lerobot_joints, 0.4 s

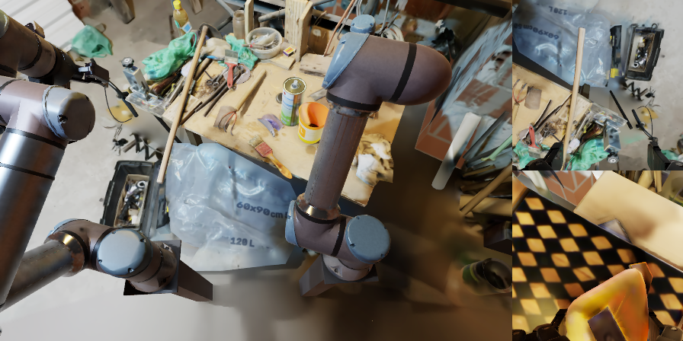R joints 69 -55 93 -134 -103 -114, 665 -477 44, 3 -24 -97, -100 -5 -2, 80. L joints 73 -126 112 -102 -82 -15, 372 371 426, 47 1 -88, 0 100 1, 88. Camera -177 -30 962, 47 -1 -89, -5 -100 -2
{"right_j1.pos": 69.1, "right_j2.pos": -55.5, "right_j3.pos": 92.9, "right_j4.pos": -134.4, "right_j5.pos": -102.7, "right_j6.pos": -113.6, "right_grip.pos": 91, "left_j1.pos": 73.1, "left_j2.pos": -126.0, "left_j3.pos": 112.2, "left_j4.pos": -102.1, "left_j5.pos": -81.6, "left_j6.pos": -14.6, "left_grip.pos": 100}

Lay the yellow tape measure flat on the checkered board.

{"right_j1.pos": 69.1, "right_j2.pos": -55.1, "right_j3.pos": 92.9, "right_j4.pos": -134.6, "right_j5.pos": -102.7, "right_j6.pos": -113.5, "right_grip.pos": 45, "left_j1.pos": 73.1, "left_j2.pos": -126.0, "left_j3.pos": 112.2, "left_j4.pos": -102.1, "left_j5.pos": -81.6, "left_j6.pos": -14.6, "left_grip.pos": 100}
